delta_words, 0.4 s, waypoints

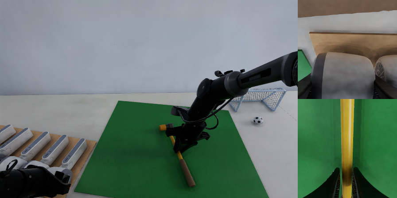R 111 442 317, -35 93 -12, 90 36 22, 13. L -255 433 208, 11 84 53, -98 -1 22, 51. Camera 470, 1 59 81, 100 -2 0

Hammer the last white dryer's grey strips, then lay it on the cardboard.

R left 1 down 1 near 3 tipnear 1 ccw 1 close 13 L right 0 tipaway 0 close 4
